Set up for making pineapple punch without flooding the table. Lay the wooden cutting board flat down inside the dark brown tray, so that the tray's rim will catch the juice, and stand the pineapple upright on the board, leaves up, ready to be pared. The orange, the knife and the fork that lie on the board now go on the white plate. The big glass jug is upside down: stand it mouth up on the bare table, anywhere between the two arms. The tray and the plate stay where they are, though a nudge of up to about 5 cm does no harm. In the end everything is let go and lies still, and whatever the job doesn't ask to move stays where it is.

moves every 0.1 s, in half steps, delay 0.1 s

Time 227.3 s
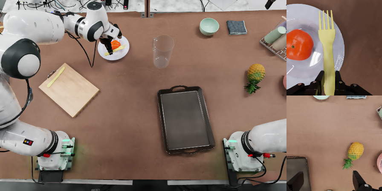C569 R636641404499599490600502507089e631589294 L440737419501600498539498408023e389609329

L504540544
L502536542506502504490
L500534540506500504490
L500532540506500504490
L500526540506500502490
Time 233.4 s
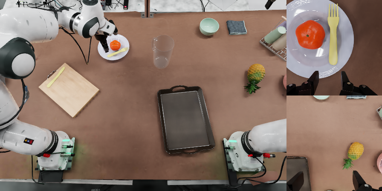C569 R636641404499599490600502507089e631589294 L430730420497600500543501410045e386606327

L420504449500480494500
L448502462502484492500
L448500464502486492500
L446498464502484492500
L434498460502482494500
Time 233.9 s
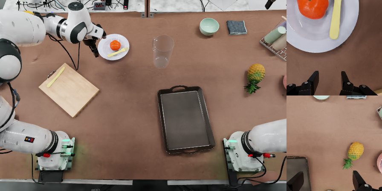C569 R636641404499599490600502507089e631589294 L415731412497600498552500415045e380599320

L450496470504486494500
L446496468504486494500
L444494466504484494500
L434496462504482494500
L450496472504486494500
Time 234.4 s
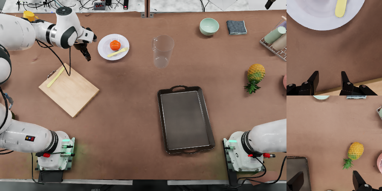C569 R636641404499599490600502507089e631589294 L402731405497600498560500420045e377595314

L446494470504486494500
L442494468504484494500
L432496464504482494500
L448494474504486494500
L446494472506486494500
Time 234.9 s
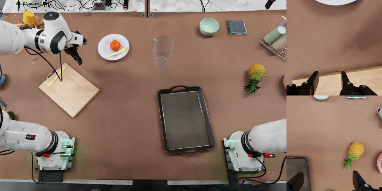C569 R636641404499599490600502507089e631589294 L389732398497600497567500426045e373592308

L444494472506486494500
L434494466506486494500
L448494476504488494500
L444494476506490494500
L442496474506490494500
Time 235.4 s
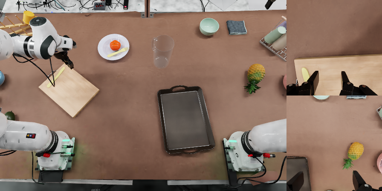C569 R636641404499599490600502507089e631589294 L376732391497600497574500433045e370590302

L432500470506488494500
L446498478506492494500
L444500478506492494500
L440502476506492494500
L430506472506490496500
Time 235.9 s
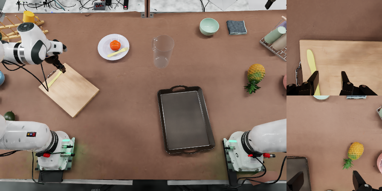C569 R636641404499599490600502507089e631589294 L364733385498600497580500440045e367589298

L446504482506494496500
L446512482506496496500
L450516484506498496500
L448520486506500496500
L458516492506500496500
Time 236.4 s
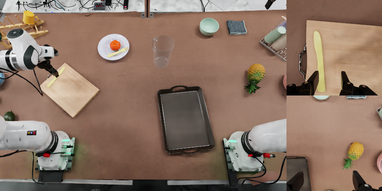C569 R636641404499599490600502507089e631589294 L353736378499600497583499444045e365588297

L464518496506502496500
L472518502506502498500
L474520504506502498500
L476520508506502498500
L476520510
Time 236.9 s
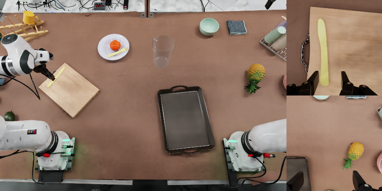C569 R636641404499599490600502507089e631589294 L347739375499600498583500445045e364588297

L480518512
L482520514
L482522514
L480524512
L480524514
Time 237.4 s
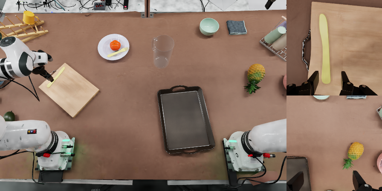C569 R636641404499599490600502507089e631589294 L345740373499600499583500445045e363588297

L484520516
L486516518
L490514520
L490512520
L490512520
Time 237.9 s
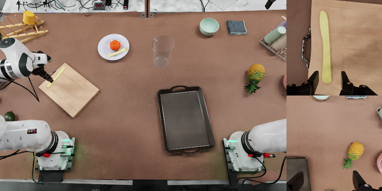C569 R636641404499599490600502507089e631589294 L344741373500600499583500445045e363589298

L490512516
L492510514
L496504512
L498500512
L500498508
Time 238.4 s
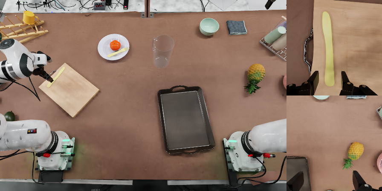C569 R636641404499599490600502507089e631589294 L342743374500600500583500444045e363589301

L502496502
L504496498
L504498496
L504498496
L504498496
L504498496
L504498496
L504498496
L504498496
L502498496
L502498496
L500496496
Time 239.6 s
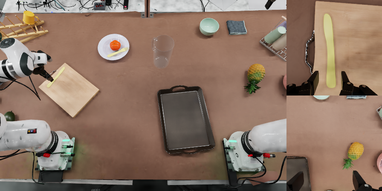C569 R636641404499599490600502507089e631589294 L343743375500600500583500444045e363590301

L500496498
L500496498
L500496498
L500502498
L500508500
L500510500
L500516500
L500522500
L500522500
L498526502
L498532504
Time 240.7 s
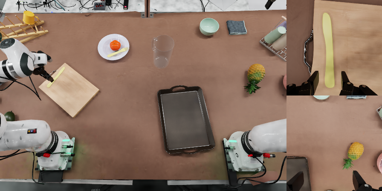C569 R636641404499599490600502507089e631589294 L343744375501600499583499445045e363590302

L496530506
L496534508
L494534508
L494532510
L494532510
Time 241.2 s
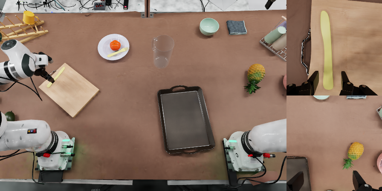C569 R636641404499599490600502507089e631589294 L343746374501600499583499445045e362591304

L494534510
L494530510
L494530510
L492530512
L492528512
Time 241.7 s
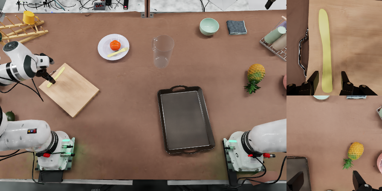C569 R636641404499599490600502507089e631589294 L344749374501600499583499445045e362592306

L492528512
L492528512
L492528512
L492528512
L490526514
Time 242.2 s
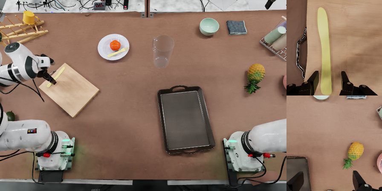C569 R636641404499599490600502507089e631589294 L344751374501600499583499445045e362592308

L490526514
L490526514
L492526514
L492528514
L492528516
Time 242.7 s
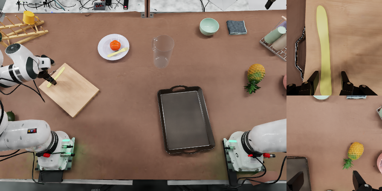C569 R636641404499599490600502507089e631589294 L344752373501600499583499445045e362593310

L490528516
L490528516
L490528516
L490528516
L492528514
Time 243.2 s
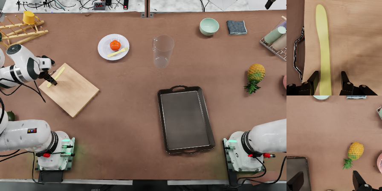C569 R636641404499599490600502507089e631589294 L344754374501600499583499445045e362594311

L500500500500500500500
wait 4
L500498500
L500498500500500500460
L500498500500500500460
L500498500500500500460
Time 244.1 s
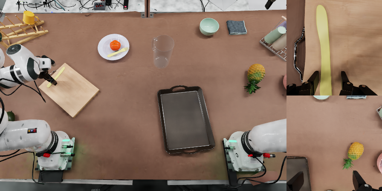C569 R636641404499599490600502507089e631589294 L343753374501600499583499445036e362594311

L500502496500500500472
L500502498500500500478
L500502498500500500478
L500502498500500500478
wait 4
L500472498
L500440498
L508396506500504502490
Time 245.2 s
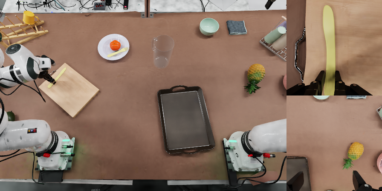C569 R636641404499599490600502507089e631589294 L344753374501600499583498445022e362593309

L514356516502506504490
L530368536504508504490
L546394552506510504490
L558430562504512504490
L544466552500510506490
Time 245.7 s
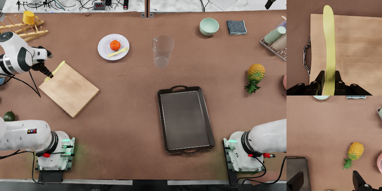C569 R636641404499599490600502507089e631589294 L349734377502600500581498441022e364588294

L546488560498510506490
L548496568498510506490
L555502580498512506490
L542508570498510506490
L547512576498510506490
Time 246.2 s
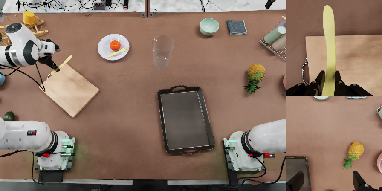C569 R636641404499599490600502507089e631589294 L361730385502600501576499435022e367588295

L549512578498510506490
L557510586498512506490
L545508574498510504490
L547508578498510504490
L551510580498510506490
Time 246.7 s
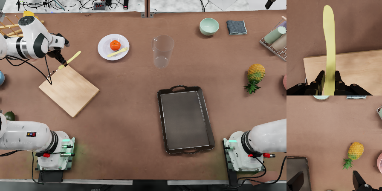C569 R636641404499599490600502507089e631589294 L371730395502600500570499429022e369590302

L559508586498512506490
L549510574498510506490
L549510578500510506490
L549512582500510506490
L557510588500512506490
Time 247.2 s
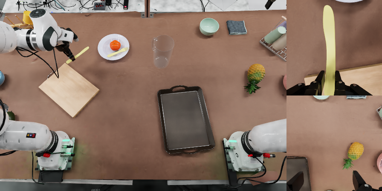C569 R636641404499599490600502507089e631589294 L382730405503600500565498424022e371593310

L545510576500510506490
L549512578500510508490
L551512582500510508490
L559510588500512508490
L547510578500510508490
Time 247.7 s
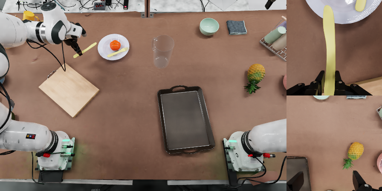C569 R636641404499599490600502507089e631589294 L393730415503600500559498419022e374597317

L549512580500510508490
L551514584500510508490
L557514590500512508490
L545514580500510506490
L549514582502510506490
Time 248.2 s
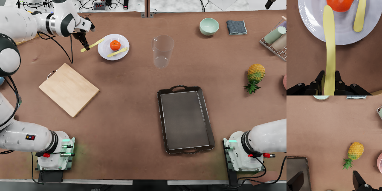C569 R636641404499599490600502507089e631589294 L404730425503600499553498415022e377602325

L551514586502512508490
L559512590502514508490
L547512578502512508490
L549516582502512508490
L551520586502514508490
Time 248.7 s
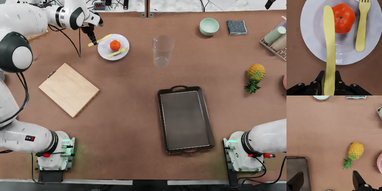C569 R636641404499599490600502507089e631589294 L415730434503600499547498412022e381609333

L559522594502516508490
L545520582502512508490
L537542576502510508490
L526558568502508508490
L520564562504508508490
